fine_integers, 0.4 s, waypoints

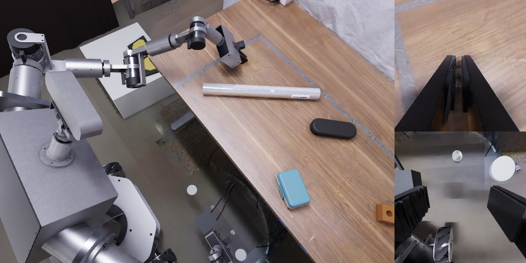R 481 -411 -457, 23 0 -97, -3 -100 0, 72. L 948 128 20, 59 -27 -76, -41 -91 0, 7. Base. Camera 396 -326 890, 22 31 -92, 82 -58 0
48138,-41125,-45689,-31188,446,-3675,7185,94762,12809,2015,27518,-5905,10160,677,0,0,0

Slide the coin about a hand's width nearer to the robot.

48146,-41123,-45686,-31185,452,-3698,7185,90969,12885,2030,27499,-5990,10214,507,-11,0,-1
